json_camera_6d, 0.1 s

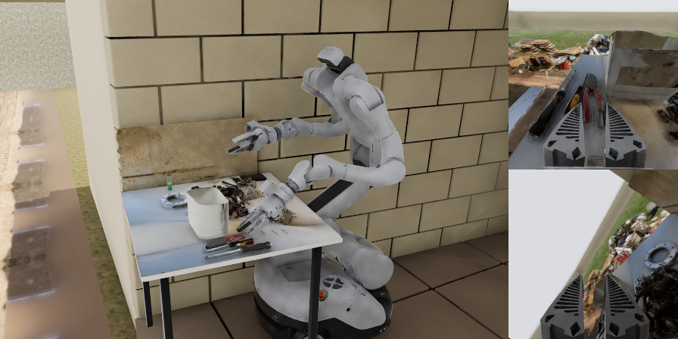R -89 -100 1904, -71 26 -65, -34 68 65, 52. L -38 238 1691, -72 68 -16, -47 -30 83, 54. Camera 827, 0 -94 -34
{"right": {"position": [-0.089, -0.100, 1.904], "rotation": [-0.615, -0.684, 0.392, -0.344, 0.680, 0.647], "gripper": 0.052}, "left": {"position": [-0.038, 0.238, 1.691], "rotation": [-0.515, -0.668, -0.537, -0.469, -0.305, 0.829], "gripper": 0.054}}

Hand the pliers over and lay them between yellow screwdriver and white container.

{"right": {"position": [-0.090, -0.100, 1.904], "rotation": [-0.615, -0.684, 0.392, -0.344, 0.680, 0.647], "gripper": 0.053}, "left": {"position": [-0.036, 0.231, 1.690], "rotation": [-0.515, -0.668, -0.537, -0.469, -0.305, 0.829], "gripper": 0.061}}
